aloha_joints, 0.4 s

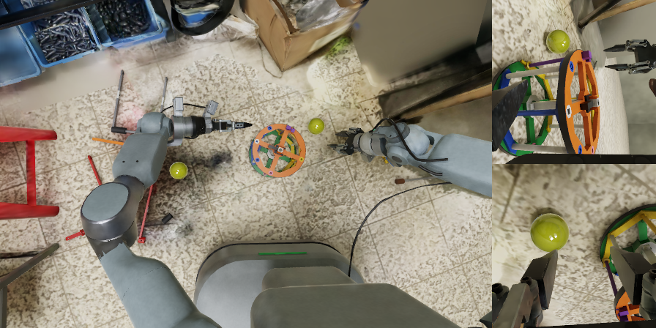R joints 23 42 -104 96 -99 24 0, 420 -200 162, 16 27 -95, -79 61 4, 49. L joints 17 -52 62 -41 -96 29 68, 470 117 187, 10 -96 -28, -22 -29 93, 100. Camera 293 200 1105, 5 -9 -100, -1 -100 9
[0.300, -0.913, 1.083, -0.715, -1.670, 0.514, 1.190, 0.99, 0.394, 0.726, -1.823, 1.676, -1.734, 0.420, -0.002, 0.48]

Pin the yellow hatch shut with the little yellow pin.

[0.300, -0.913, 1.083, -0.715, -1.670, 0.514, 1.190, 0.99, 0.351, 0.517, -1.902, 1.638, -1.814, 0.260, 0.063, 0.50]
